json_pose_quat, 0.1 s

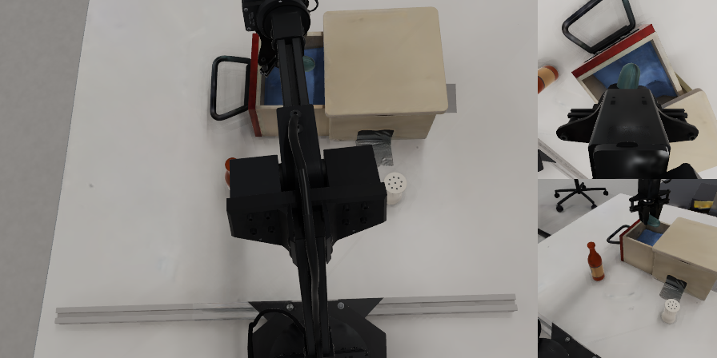R 369 40 127, -1 1 -100, 86 -51 -1, 21. Camera -1 0 742, 32 9 -94, 3 -100 -9
{"arm": {"position": [0.369, 0.040, 0.127], "rotation": [0.004, -0.869, -0.495, 0.002], "gripper": 0.021}}

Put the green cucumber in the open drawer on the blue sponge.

{"arm": {"position": [0.370, 0.037, 0.119], "rotation": [0.002, -0.868, -0.496, -0.002], "gripper": 0.000}}
